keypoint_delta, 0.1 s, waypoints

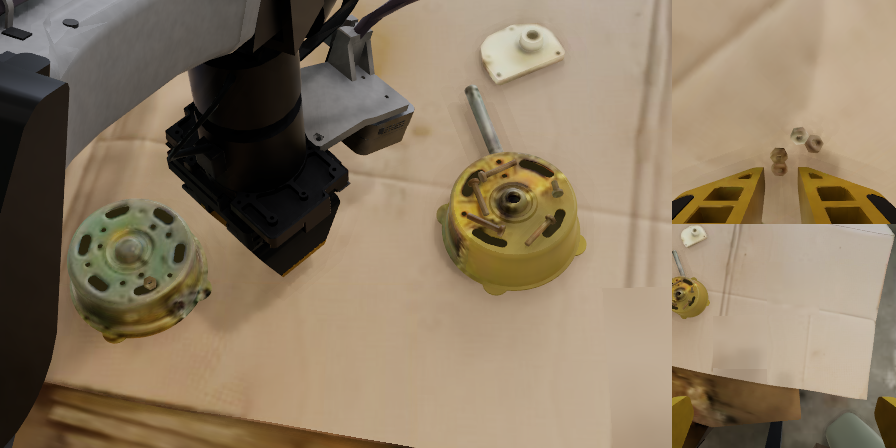R 273 395 272, 1 89 46, 100 1 -4, 94. L -81 689 406, -2 100 -4, 68 -1 -73, 15. Camera 705, -5 86 51, 100 6 0

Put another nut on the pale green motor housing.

R500500500500499500500499500 L500500499497500506503500498
